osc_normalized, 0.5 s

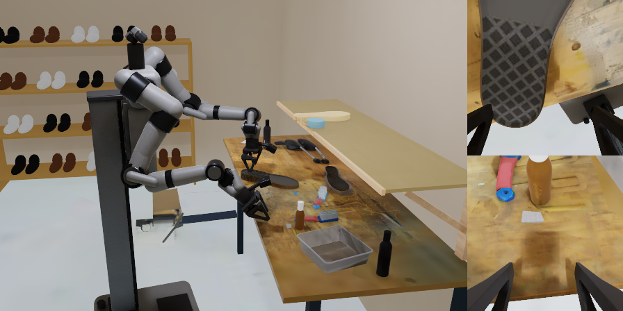R 410 -371 63, 70 -20 -68, -27 -96 1, 57. L 509 55 77, 1 0 -100, -53 -85 0, 89. Base. Camera -126 -1712 812, 28 90 -34, 96 -30 0

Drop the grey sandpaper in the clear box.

[0.000, 0.000, 0.000, 0.000, 0.000, 0.000, -0.29, 0.000, 0.000, 0.000, 0.000, 0.000, 0.000, -0.99, 0.150, -0.022, 0.014]
